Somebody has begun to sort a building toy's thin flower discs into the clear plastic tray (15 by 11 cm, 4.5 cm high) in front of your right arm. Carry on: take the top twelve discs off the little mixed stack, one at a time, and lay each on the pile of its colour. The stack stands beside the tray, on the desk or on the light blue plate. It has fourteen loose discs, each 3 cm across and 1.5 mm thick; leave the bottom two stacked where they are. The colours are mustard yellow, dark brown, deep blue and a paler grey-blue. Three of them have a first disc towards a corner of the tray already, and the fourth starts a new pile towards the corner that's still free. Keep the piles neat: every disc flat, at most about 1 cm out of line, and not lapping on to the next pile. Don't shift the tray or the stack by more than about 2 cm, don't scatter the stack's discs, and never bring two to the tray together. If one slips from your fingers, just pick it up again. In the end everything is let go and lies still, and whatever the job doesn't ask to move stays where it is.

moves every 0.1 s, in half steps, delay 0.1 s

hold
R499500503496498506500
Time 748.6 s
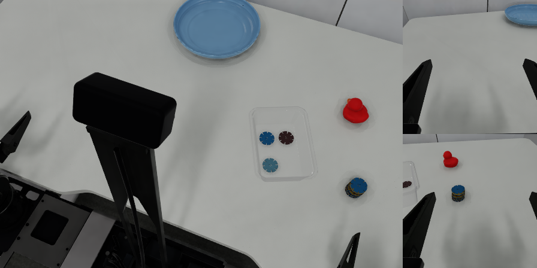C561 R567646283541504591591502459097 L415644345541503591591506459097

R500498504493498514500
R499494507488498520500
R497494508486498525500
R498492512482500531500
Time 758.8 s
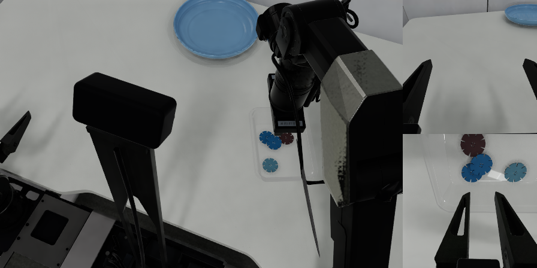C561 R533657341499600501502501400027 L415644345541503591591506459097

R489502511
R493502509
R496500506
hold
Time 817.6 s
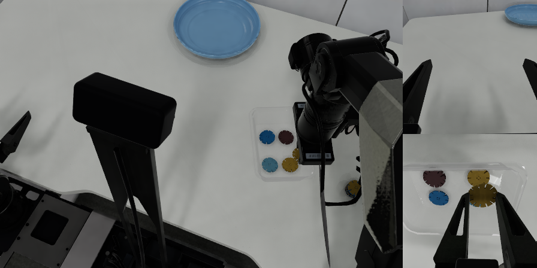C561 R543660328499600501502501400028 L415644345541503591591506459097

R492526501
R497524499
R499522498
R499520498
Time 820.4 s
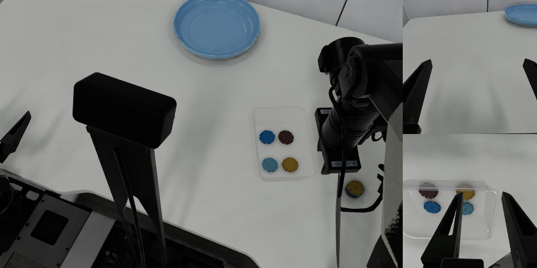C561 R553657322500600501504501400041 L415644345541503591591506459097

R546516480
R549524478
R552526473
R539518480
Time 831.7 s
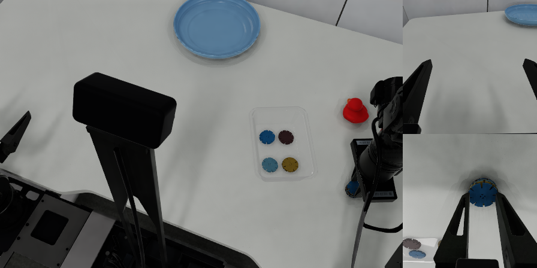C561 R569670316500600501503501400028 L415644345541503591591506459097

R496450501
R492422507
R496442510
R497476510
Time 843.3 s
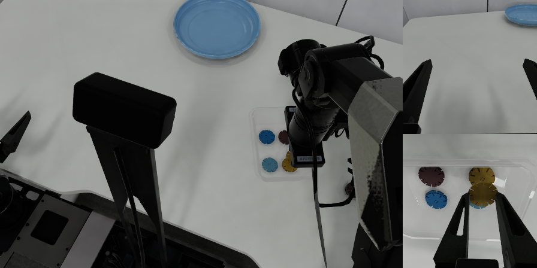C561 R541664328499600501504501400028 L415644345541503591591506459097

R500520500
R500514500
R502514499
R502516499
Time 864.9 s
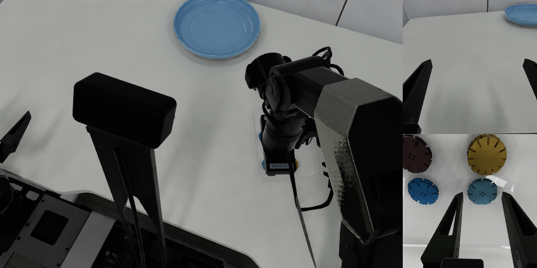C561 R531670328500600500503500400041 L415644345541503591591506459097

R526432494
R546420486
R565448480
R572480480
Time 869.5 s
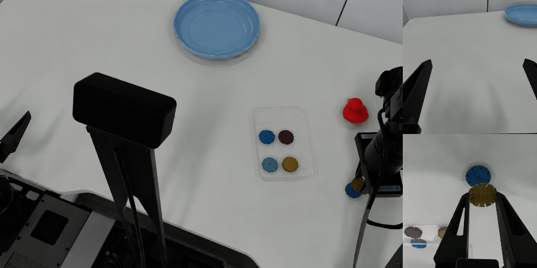C561 R569662316500600499503499400028 L415644345541503591591506459097

R496498500
R497502499
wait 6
R485490506
R470480512
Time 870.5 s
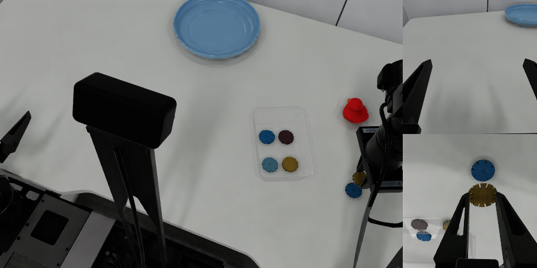C561 R568660316500600500502500400028 L415644345541503591591506459097

R452478526
R439480531
R443486529
R441492530
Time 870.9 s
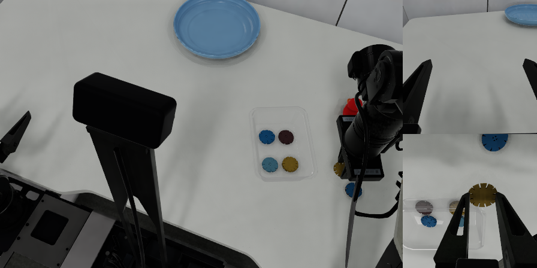C561 R558657320500600500502500400028 L415644345541503591591506459097

R437498531
R438500529
R451518524
R464532519
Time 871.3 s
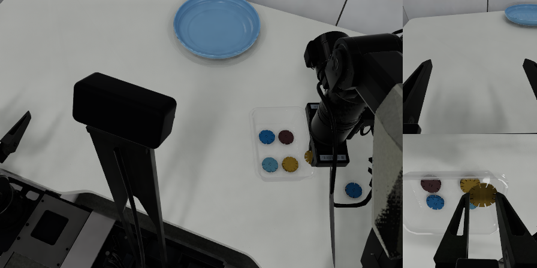C561 R546657325500600500502500400028 L415644345541503591591506459097

R473536513
R481528507
R491524504
R497522503
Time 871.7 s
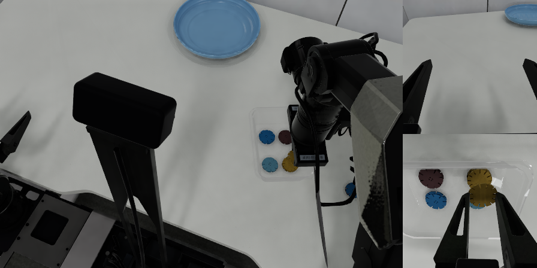C561 R541663328500600500503500400028 L415644345541503591591506459097

R500520500
R499518503
R498514501
R500514500
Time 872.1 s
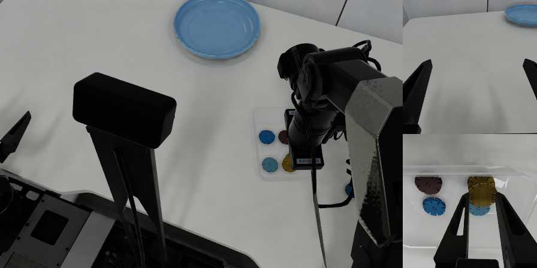C561 R541666328500600500503500400028 L415644345541503591591506459097

R501514502
R501510502
R501508502
R501506502
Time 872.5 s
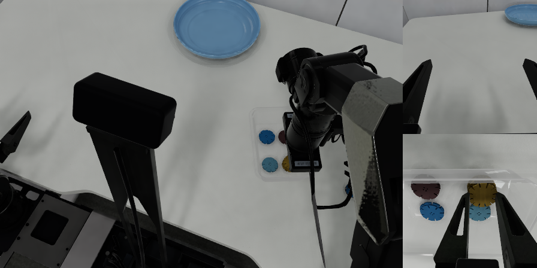C561 R541669328500600500503500400028 L415644345541503591591506459097

R501504502502500499514
R503502501502500499514
R503500501502500499507
hold
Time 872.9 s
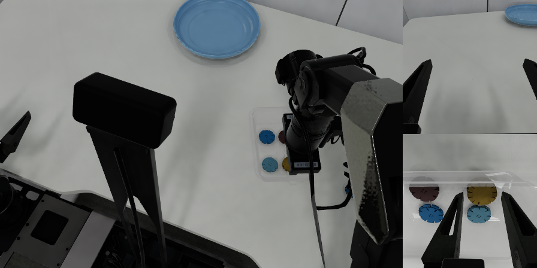C561 R541670328500600500503500400041 L415644345541503591591506459097

hold
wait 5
R500484500
R500468500
R495440509503500501529
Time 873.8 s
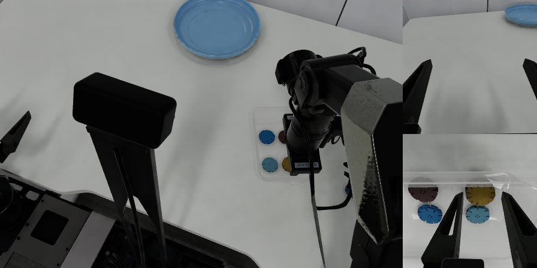C561 R541669328500600499503499400041 L415644345541503591591506459097

R491418516503500501529
R482426531503500501516
R474442543
R478470537
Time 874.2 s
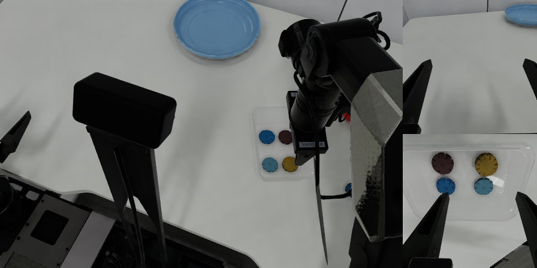C561 R539654331500600501503501400070 L415644345541503591591506459097

R483482528
R490490513
R493496505
hold
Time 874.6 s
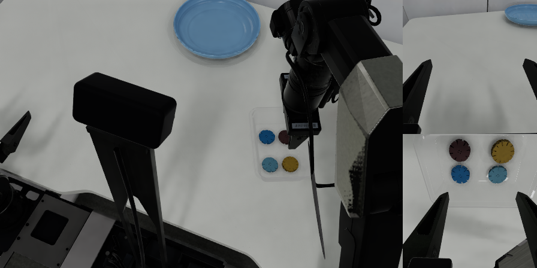C561 R537651336500600501503501400070 L415644345541503591591506459097

hold
hold
hold
hold
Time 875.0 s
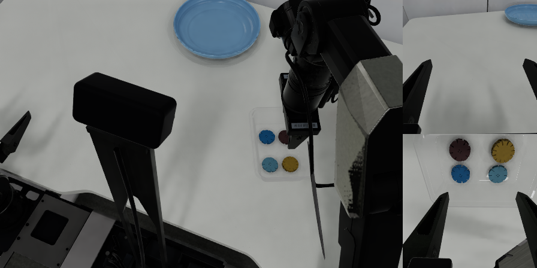C561 R537651336500600501503501400070 L415644345541503591591506459097

hold
hold
hold
hold
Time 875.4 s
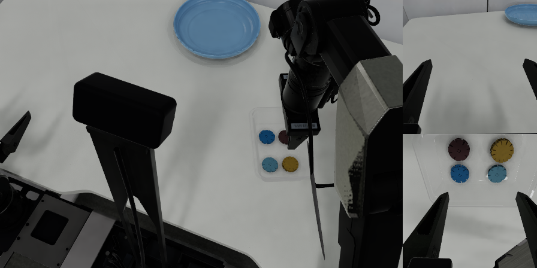C561 R537651335500600501503501400070 L415644345541503591591506459097

hold
hold
hold
hold
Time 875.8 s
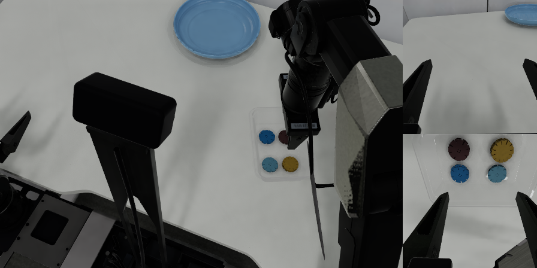C561 R537651335500600501503501400070 L415644345541503591591506459097

done
